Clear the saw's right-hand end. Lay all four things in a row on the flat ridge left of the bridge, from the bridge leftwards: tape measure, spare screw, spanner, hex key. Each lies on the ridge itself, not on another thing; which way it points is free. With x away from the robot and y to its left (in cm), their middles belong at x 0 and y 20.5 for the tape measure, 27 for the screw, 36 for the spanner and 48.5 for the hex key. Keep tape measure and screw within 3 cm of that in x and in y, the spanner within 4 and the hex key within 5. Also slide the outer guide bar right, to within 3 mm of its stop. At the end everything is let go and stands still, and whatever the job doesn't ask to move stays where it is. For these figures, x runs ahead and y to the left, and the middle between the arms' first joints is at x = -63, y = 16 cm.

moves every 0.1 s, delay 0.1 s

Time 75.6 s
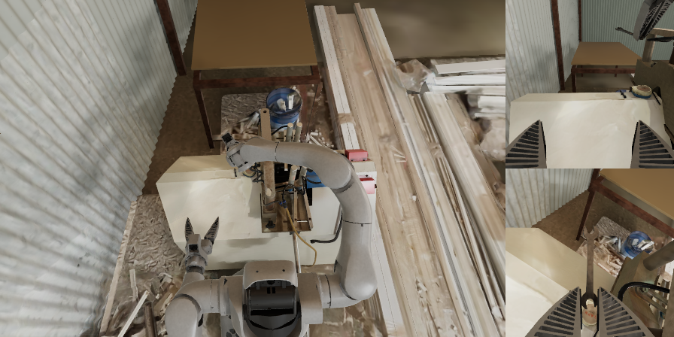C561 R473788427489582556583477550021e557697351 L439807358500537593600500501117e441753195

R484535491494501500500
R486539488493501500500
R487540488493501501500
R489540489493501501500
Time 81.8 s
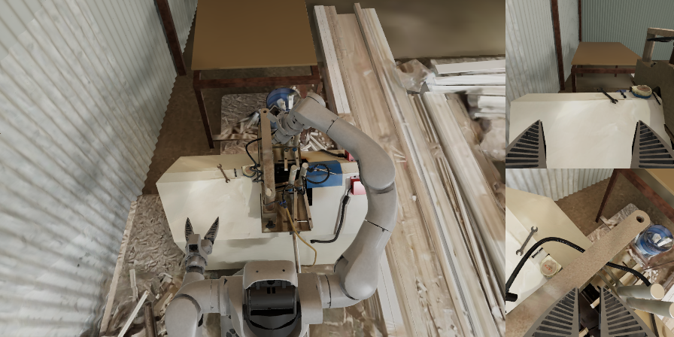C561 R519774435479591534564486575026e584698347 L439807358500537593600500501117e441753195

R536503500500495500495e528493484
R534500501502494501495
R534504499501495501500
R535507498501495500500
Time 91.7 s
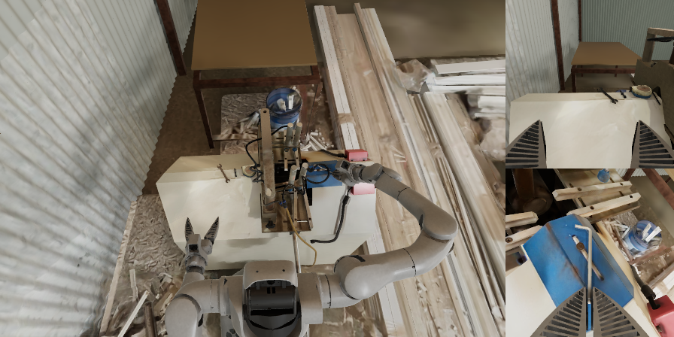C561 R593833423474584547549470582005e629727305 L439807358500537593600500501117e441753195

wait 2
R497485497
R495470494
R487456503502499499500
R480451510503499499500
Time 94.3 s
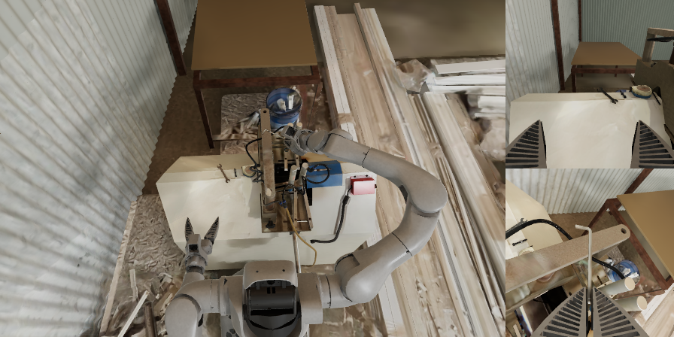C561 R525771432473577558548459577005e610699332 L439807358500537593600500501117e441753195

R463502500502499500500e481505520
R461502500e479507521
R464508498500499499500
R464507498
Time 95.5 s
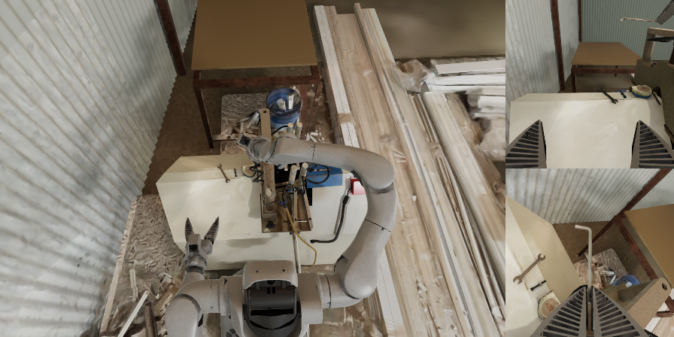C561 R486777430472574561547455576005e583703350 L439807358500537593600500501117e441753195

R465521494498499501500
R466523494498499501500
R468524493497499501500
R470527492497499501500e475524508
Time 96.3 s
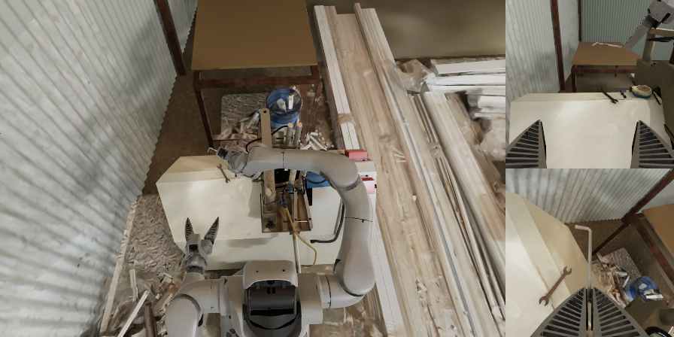C561 R464796425472578556546459579005e563715355 L439807358500537593600500501117e441753195

R474530493497499500500
R474529493497500501500
R474530493e476526498
R474530493498499501500e476527497
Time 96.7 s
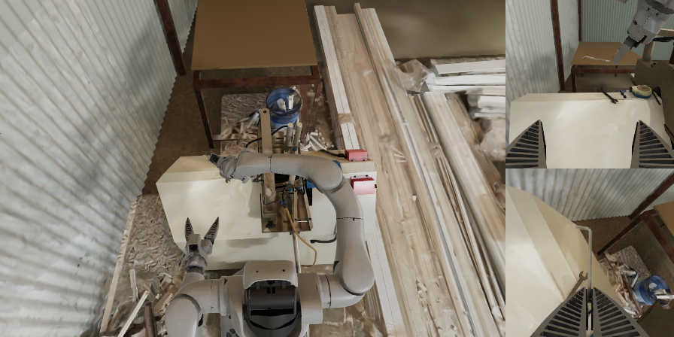C561 R455807423472580554546462580005e553721355 L439807358500537593600500501117e441753195

R473530492497499501500
R474530491496499500500
R474530491497499500500
R475531492497500500500
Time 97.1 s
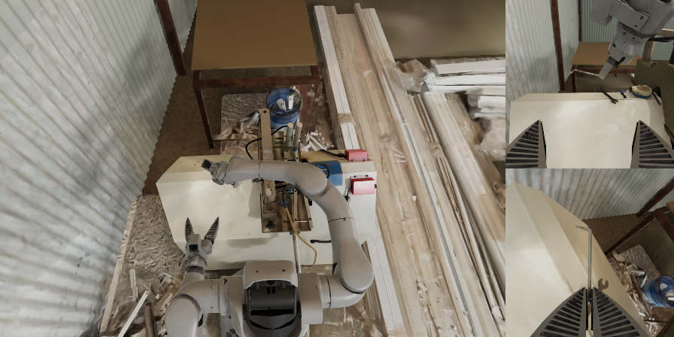C561 R446818420472582550546466582005e544730353 L439807358500537593600500501117e441753195

R475530492
R477526493498499501500
R483518494e482520490
R489516498e485519490
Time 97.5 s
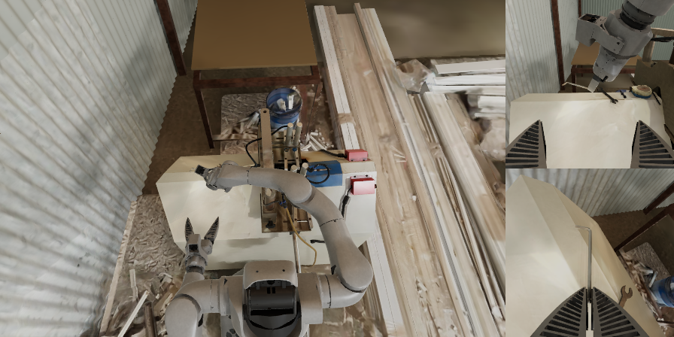C561 R438828418472583548546468583005e534736349 L439807358500537593600500501117e441753195

R493520497
R493518498498500500500
R492513500
R493509500
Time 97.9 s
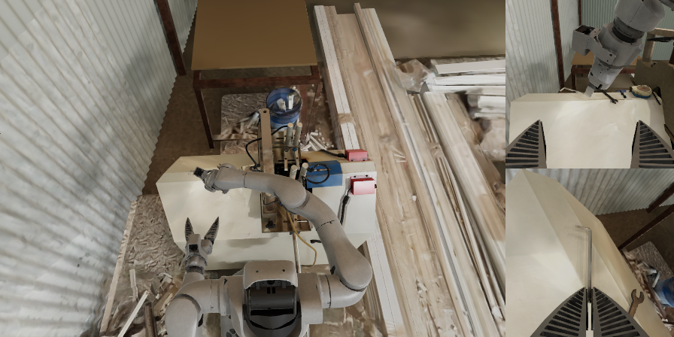C561 R436834418472584546546469583005e530741346 L439807358500537593600500501117e441753195

R495508500
R497508501
R498507501
R498507501e496511495
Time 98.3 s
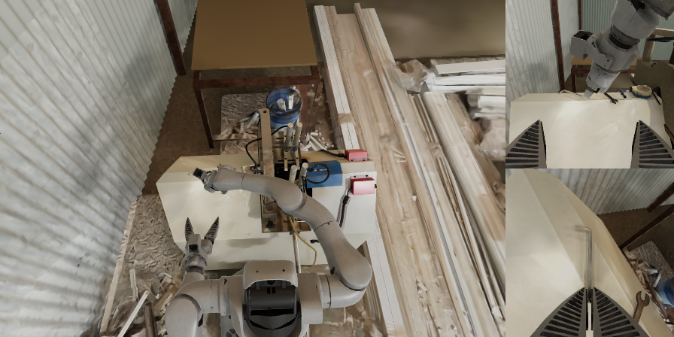C561 R435837419472584546546469583005e528744344 L439807358500537593600500501117e441753195

R497505501e496510495
R500509497
R499506499
R498504500
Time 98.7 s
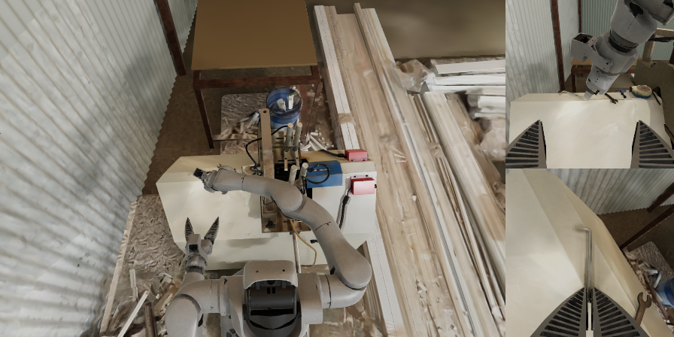C561 R435838419472584546546469583005e527746343 L439807358500537593600500501117e441753195

R498503500500499500514
R498502499500499500509
R498501500
R498501500
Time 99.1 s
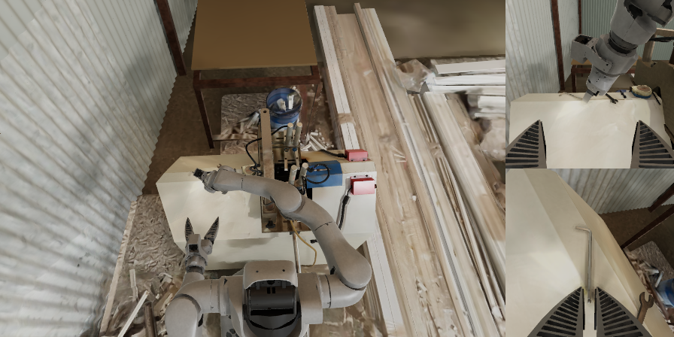C561 R435839419472584546546470584014e527746342 L439807358500537593600500501117e441753195

hold
R498501500
R499501499
hold
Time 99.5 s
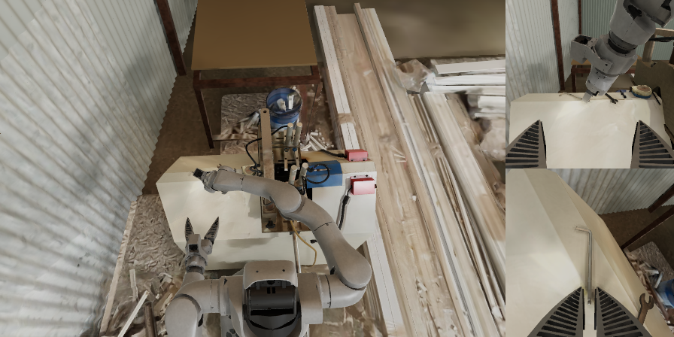C561 R435839419472584546545469584014e526746342 L439807358500537593600500501117e441753195

hold
hold
hold
R500493498
R500486495
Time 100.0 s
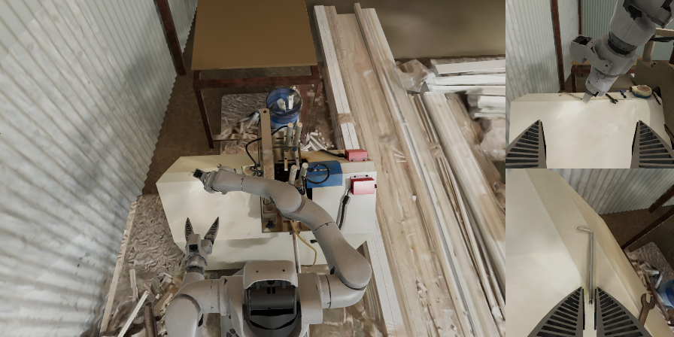C561 R435839419472584546545469584014e527746343 L439807358500537593600500501117e441753195

R500475488
R501468486
R502465483
R502464482e510493507
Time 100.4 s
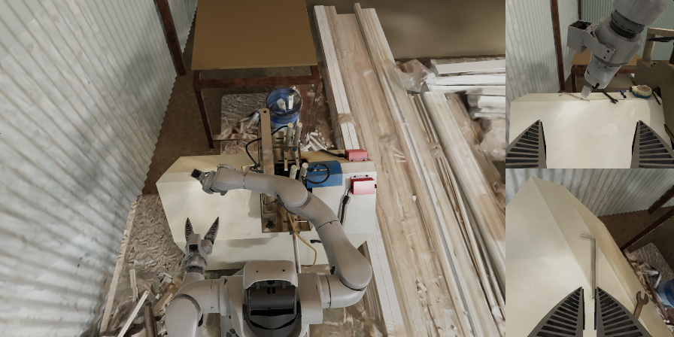C561 R434829413471584546546470584014e530742346 L439807358500537593600500501117e441753195

R502470484e507496504
R504482483
R502491489
R501496496
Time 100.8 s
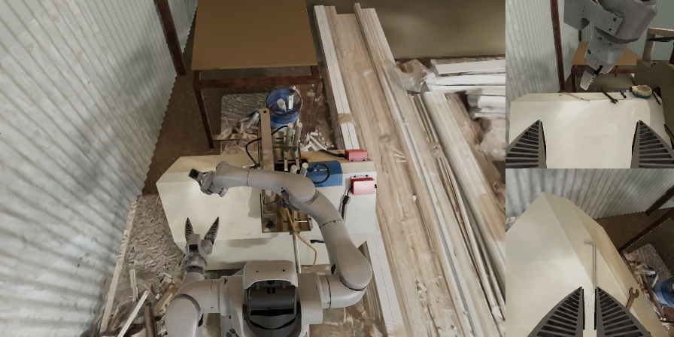C561 R435819408471584546546469583014e533740348 L439807358500537593600500501117e441753195

R500498499
R500498498
R500498498
R500498498
R500498500
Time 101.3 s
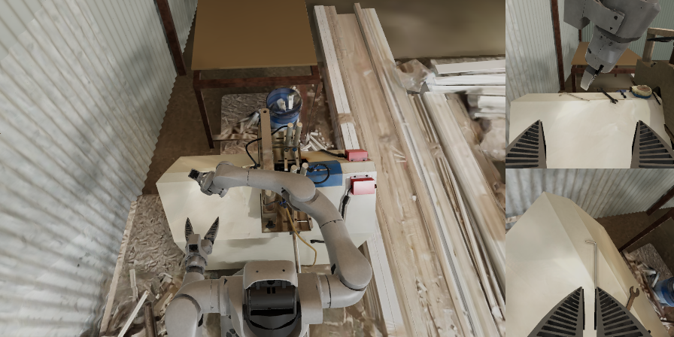C561 R435819407472584546546469584014e533740348 L439807358500537593600500501117e441753195

hold
hold
hold
hold
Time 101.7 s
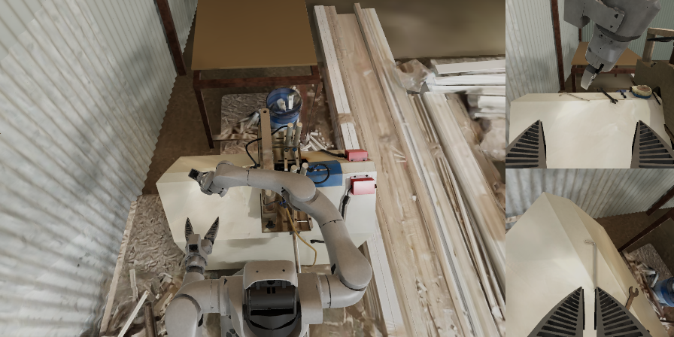C561 R435818407472584546545469584014e533740348 L439807358500537593600500501117e441753195

hold
hold
hold
hold
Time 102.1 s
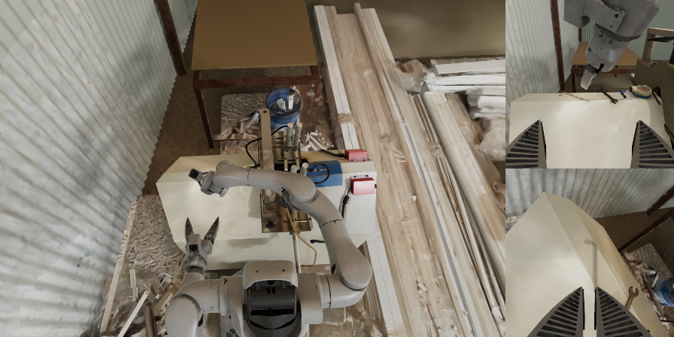C561 R435818407472584546545469584014e533739348 L439807358500537593600500501117e441753195

hold
hold
hold
hold
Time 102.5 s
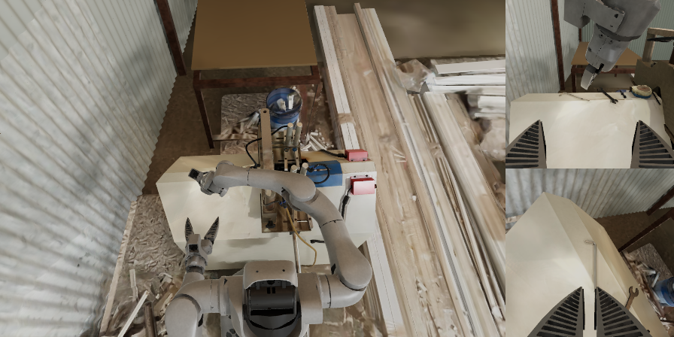C561 R435818407472584546545469584014e533739348 L439807358500537593600500501117e441753195

hold
hold
hold
hold
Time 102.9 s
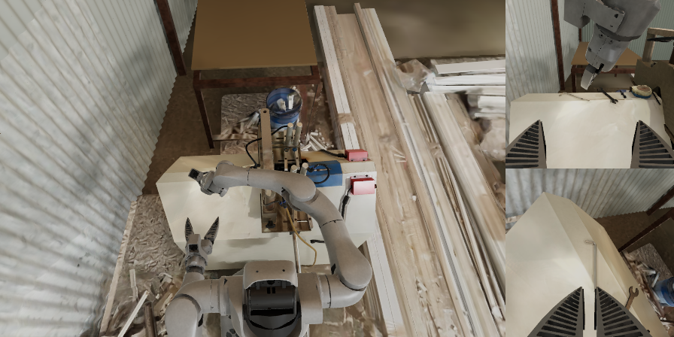C561 R435818407472584546545469584014e533739348 L439807358500537593600500501117e441753195

done
